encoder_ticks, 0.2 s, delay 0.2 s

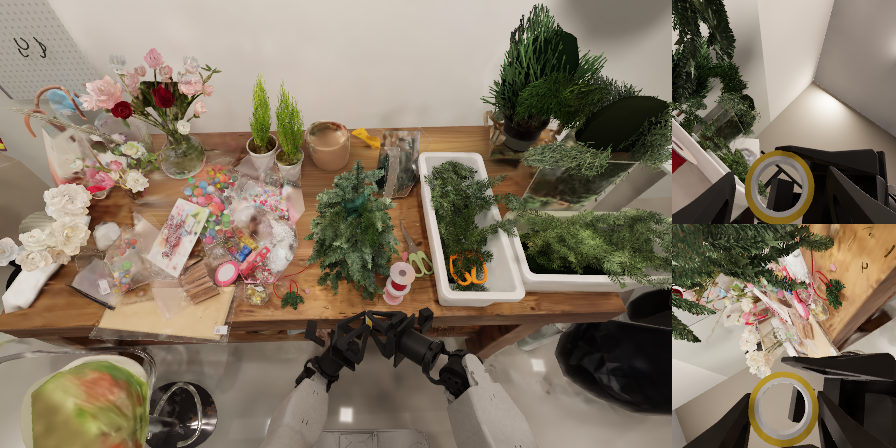R joints 26 -8 11 104 -110 -33 -21, 381 -14 195, 57 74 -35, -52 0 -85, 40. L joints -12 2 -15 -63 62 -10 82, 381 0 190, 54 -59 60, -75 0 67, 55. Torso joints -151. Base. Head 0 57. Camera 159 58 949, 54 1 -84, 0 -100 -1
2347,1961,2172,3233,792,1668,1811,40,1909,2071,1874,1336,2751,1936,2979,55,-151,0,0,2048,2048,2702

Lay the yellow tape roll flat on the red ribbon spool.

2346,1961,2172,3233,792,1669,1811,0,1909,2073,1874,1337,2753,1938,2982,60,-151,0,0,2048,2048,2702
